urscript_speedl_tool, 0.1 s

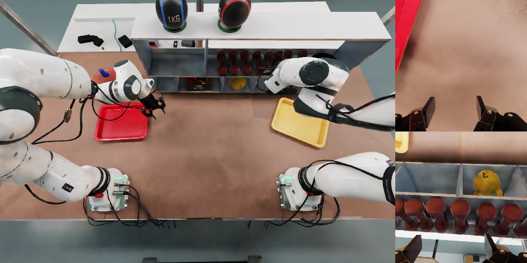R 354 601 545, 7 73 68, -100 8 1, 88. L -241 835 420, 27 94 -21, 83 -12 55, 63. Camera 935, -1 94 35, 100 1 0

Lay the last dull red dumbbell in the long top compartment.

speedl(in_tool([0.000, 0.000, 0.000, 0.00, 0.00, 0.00]), a=5) # right
rq_move(1) # right
speedl(in_tool([0.000, 0.000, 0.000, 0.00, 0.00, 0.00]), a=5) # left
rq_move(73) # left
